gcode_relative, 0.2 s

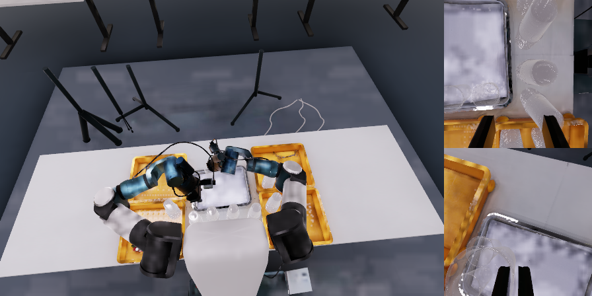R 432 20 224, 39 29 -87, 35 -92 -15, 8. L 254 108 269, -12 -34 -93, -99 0 12, 48. Camera -145 6 1334, 52 -2 -85, -9 -100 -2

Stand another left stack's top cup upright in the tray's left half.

T1 G91 G1 X3.5 Y-0.4 Z-7.5 A-1.8 B-0.3 C0.4 S5.4
T2 G91 G1 X-7.7 Y-1.7 Z-6.6 A0.0 B-4.5 C-5.8 S48.2
